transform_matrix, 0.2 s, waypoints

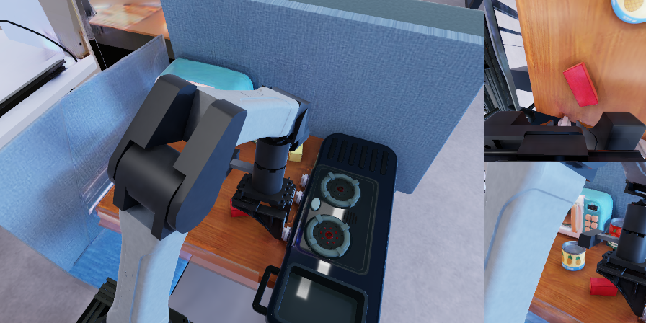R 297 -134 32, -31 -4 -95, 95 2 -31, 48. Camera 11 -168 592, 57 24 -79, 39 -92 0
matrix: -0.033 0.949 -0.312 0.297 0.999 0.022 -0.040 -0.134 -0.032 -0.313 -0.949 0.032; gripper: 0.048

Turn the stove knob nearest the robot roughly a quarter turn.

matrix: -0.019 0.948 -0.317 0.295 0.999 0.008 -0.036 -0.140 -0.032 -0.317 -0.948 0.027
